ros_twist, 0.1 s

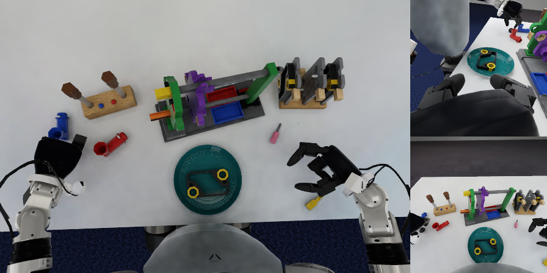R 182 -192 116, -23 89 -39, 96 28 5, 41, tips -14 56 126, -15 105 123, -48 41 56. L 243 341 47, 17 29 -94, 87 -50 0, 39, tips 10 53 125, 11 100 132, 47 35 55. Camera 155 15 692, 20 -1 -98, -3 -100 1

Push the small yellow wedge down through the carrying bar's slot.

right_twist: {linear: {x: -0.051, y: -0.058, z: -0.046}, angular: {x: -0.58, y: -0.27, z: 0.25}}
right_gripper: {position: 0.039}
right_thumb: {thumb_x: 0.000, thumb_y: 0.000, thumb_z: 0.000}
right_index: {index_x: 0.000, index_y: 0.000, index_z: 0.000}
right_middle: {middle_x: 0.000, middle_y: 0.000, middle_z: 0.000}
left_twist: {linear: {x: 0.000, y: 0.000, z: 0.000}, angular: {x: 0.00, y: 0.00, z: 0.00}}
left_gripper: {position: 0.046}
left_thumb: {thumb_x: 0.000, thumb_y: 0.000, thumb_z: 0.000}
left_index: {index_x: 0.000, index_y: 0.000, index_z: 0.000}
left_middle: {middle_x: 0.000, middle_y: 0.000, middle_z: 0.000}
